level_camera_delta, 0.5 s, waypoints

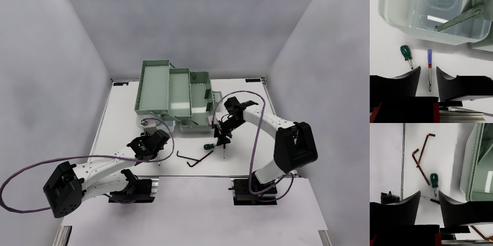R 149 750 336, -66 72 -23, -12 20 97, 50. L -178 771 333, -14 67 73, 98 1 19, 44. Camera 854, -2 86 51, 100 2 0

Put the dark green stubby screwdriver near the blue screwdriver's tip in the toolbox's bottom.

R489511502499496503501 L500501499499501500501
